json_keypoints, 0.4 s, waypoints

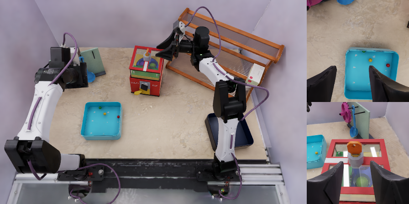R 499 -33 272, 10 99 0, 99 -10 -4, 44. L 337 309 233, 61 3 -79, 7 -100 2, 53. Camera -155 3 963, 48 -2 -88, 0 -100 2
{"right": {"points": [486.7, -152.3, 271.7, 466.9, -29.7, 273.1, 530.7, -36.1, 270.8]}, "left": {"points": [263.2, 305.7, 327.7, 339.6, 272.5, 233.9, 334.1, 345.7, 232.2]}}

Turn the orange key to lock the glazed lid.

{"right": {"points": [494.7, -141.8, 264.4, 465.5, -20.9, 265.1, 530.9, -22.8, 264.8]}, "left": {"points": [260.1, 316.9, 317.9, 331.0, 283.5, 220.0, 326.1, 356.5, 218.9]}}
